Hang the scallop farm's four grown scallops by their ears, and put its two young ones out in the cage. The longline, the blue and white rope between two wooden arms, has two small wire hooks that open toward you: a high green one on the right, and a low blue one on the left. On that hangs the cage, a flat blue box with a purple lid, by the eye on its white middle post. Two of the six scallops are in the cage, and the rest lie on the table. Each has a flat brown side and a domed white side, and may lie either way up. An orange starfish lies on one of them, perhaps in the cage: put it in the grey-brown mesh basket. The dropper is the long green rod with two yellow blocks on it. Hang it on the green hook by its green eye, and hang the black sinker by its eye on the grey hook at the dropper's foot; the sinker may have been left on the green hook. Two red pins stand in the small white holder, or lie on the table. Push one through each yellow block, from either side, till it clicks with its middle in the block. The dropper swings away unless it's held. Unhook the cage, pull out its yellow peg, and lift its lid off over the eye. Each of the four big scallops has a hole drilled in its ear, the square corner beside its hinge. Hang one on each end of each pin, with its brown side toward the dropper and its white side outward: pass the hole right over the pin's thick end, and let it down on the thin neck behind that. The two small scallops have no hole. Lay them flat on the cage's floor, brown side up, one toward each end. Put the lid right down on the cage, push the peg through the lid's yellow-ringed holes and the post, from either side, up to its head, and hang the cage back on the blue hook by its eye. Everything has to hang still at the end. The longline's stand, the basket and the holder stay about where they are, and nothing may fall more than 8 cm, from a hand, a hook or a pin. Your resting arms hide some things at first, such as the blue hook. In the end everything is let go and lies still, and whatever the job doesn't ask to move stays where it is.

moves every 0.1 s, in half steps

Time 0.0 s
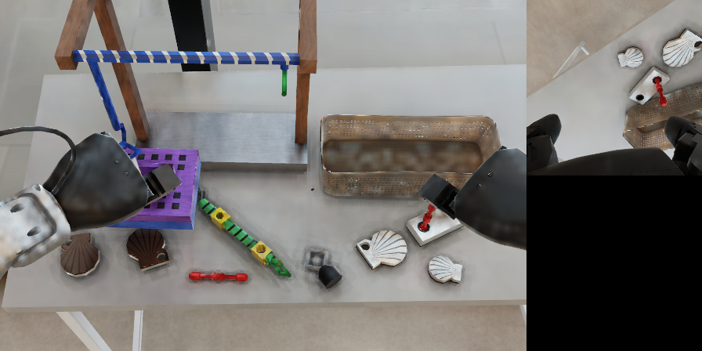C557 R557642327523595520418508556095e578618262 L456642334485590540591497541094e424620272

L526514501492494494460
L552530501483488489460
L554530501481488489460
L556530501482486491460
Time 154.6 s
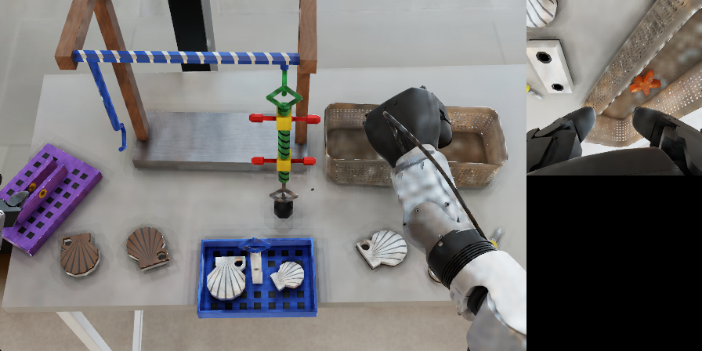C557 R545656363540589522457497590034e550622292 L414659352535576555416500553039e432621284

R504498498504532536500 L500500500500500500505
R504502498504532538500 L500500500500500500505
R504500498504532538500 L500500500500500500505
R508500498504534536500 L500500500500500500505
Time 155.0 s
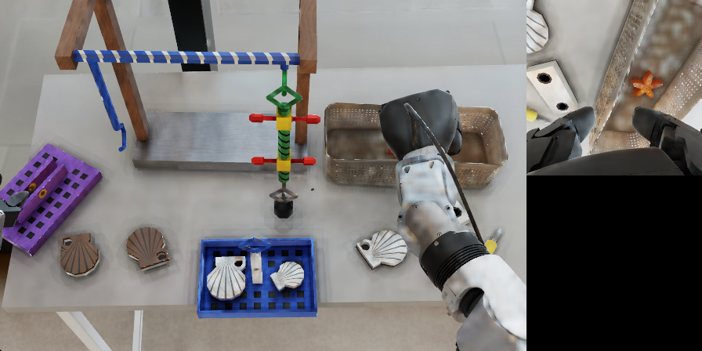C557 R546657362524595518477488596034e549624292 L414659352535576555416500553039e432621284

R508500498504534534500 L500500500500500500505
R508504496502534536500 L500500500500500500505
R508504496502532536500 L500500500500500500505
R508502496504532536500 L500500500500500500505
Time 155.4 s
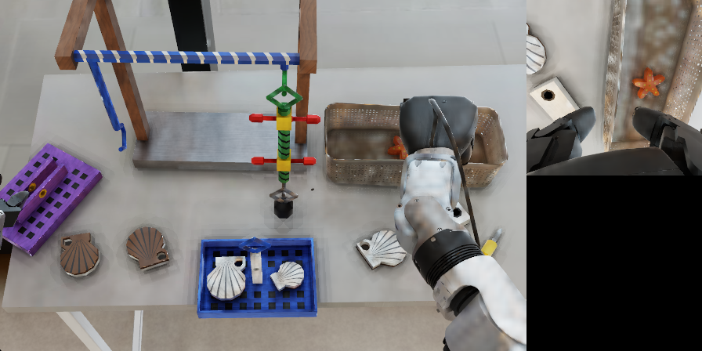C557 R548658361507598516499484599034e547625292 L414659352535576555416500553039e432621284

R502500498503520522500 L500500500500500500505
R500498500502510510500 L500500500500500500505
L500500500500500500505
R494496502 L500500500500500500505
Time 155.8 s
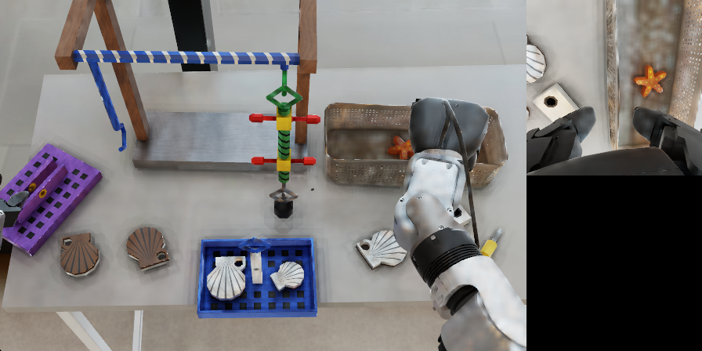C557 R549658361502599516508484598034e546625292 L414659352535576555416500553039e432621284

R492496502 L500500500500500500505
R492496502 L500500500500500500505
R494496502 L500500500500500500505
R494496502 L500500500500500500505
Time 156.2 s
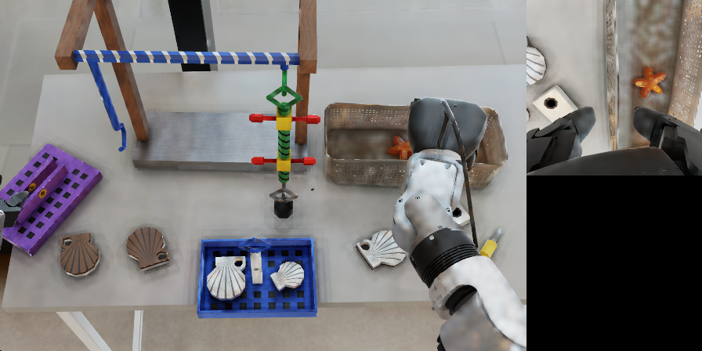C557 R548658361502599516508484598034e546625292 L414659352535576555416500553039e432621284

R496496502 L500500500500500500505
L500500500500500500505
L500500500500500500505
L500500500500500500505
R500510504 L500500500500500500505
R500518506 L500500500500500500505
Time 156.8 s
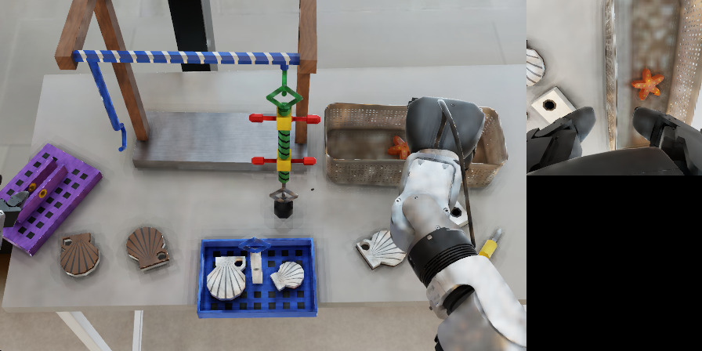C557 R548659362502598517507483598034e545625292 L414659352535576555416500553039e432621284

R504520504 L500500500500500500505
R506520502 L500500500500500500505
R506518502 L500500500500500500505
R502520502 L500500500500500500505
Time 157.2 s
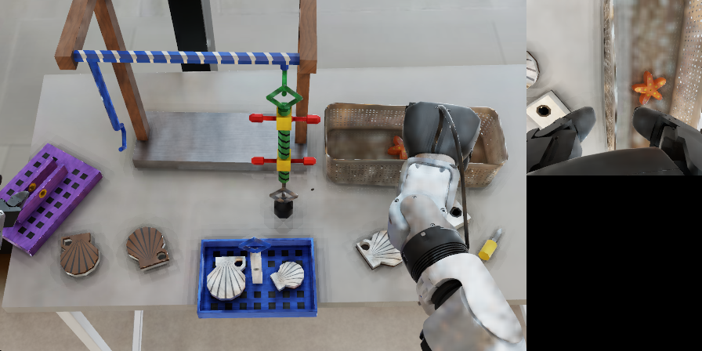C557 R548662362502598517507483598034e542625293 L414659352535576555416500553039e432621284

R504514500 L500500500500500500505
R504514500
R502514500
R502516498
